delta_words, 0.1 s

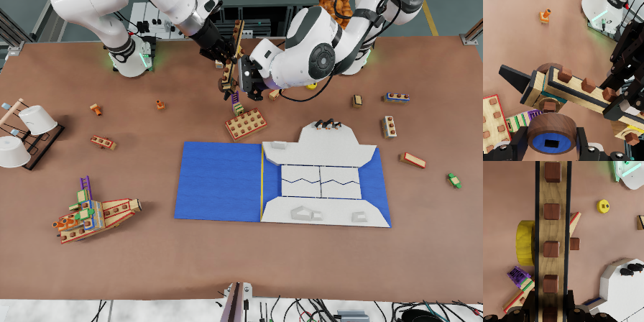R -51 650 598, 49 87 3, 86 -48 -19, 32. L -1 658 521, -48 75 47, -5 -55 83, 51. Camera 936, -2 94 33, 100 2 0

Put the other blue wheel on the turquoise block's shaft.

R right 0 close 32 L left 9 near 6 tipaway 1 ccw 1 close 40
